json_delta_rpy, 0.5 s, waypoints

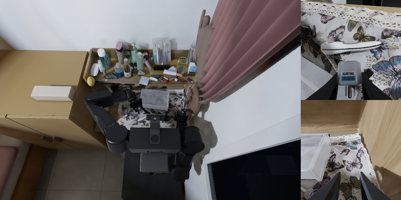R 317 -221 137, 92 -10 -37, -10 -99 0, 30. L 338 110 90, -33 -41 -85, -27 90 -33, 35. Camera -193 27 1303, 46 0 -89, 2 -100 1

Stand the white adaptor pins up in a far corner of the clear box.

{"right": {"position": {"x": 0.0, "y": -0.1, "z": 0.0}, "rotation": {"roll": 0.0, "pitch": 0.1, "yaw": 0.0}}, "left": {"position": {"x": 36.4, "y": -56.9, "z": 34.7}, "rotation": {"roll": -3.6, "pitch": -27.1, "yaw": -22.8}, "grip": 0.22}}
